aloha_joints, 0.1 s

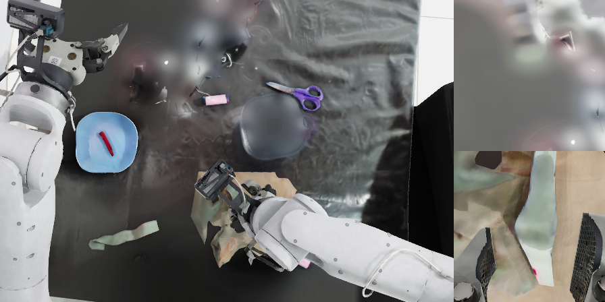R joints -29 -53 0 -110 -33 22 57, 333 -22 39, 23 33 -91, 82 -58 0, 46. L joints 71 -80 -93 -118 74 -5 -51, 561 251 333, 96 -14 -24, -15 -99 -2, 121. Camera 224 -5 1129, 19 2 -98, 12 -99 0
[1.238, -1.401, -1.616, -2.054, 1.299, -0.084, -0.890, 1.00, -0.500, -0.921, 0.007, -1.923, -0.575, 0.386, 0.997, 0.39]

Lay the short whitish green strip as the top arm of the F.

[1.238, -1.401, -1.616, -2.054, 1.299, -0.084, -0.890, 1.00, -0.507, -0.922, 0.002, -1.912, -0.580, 0.380, 0.986, 0.40]
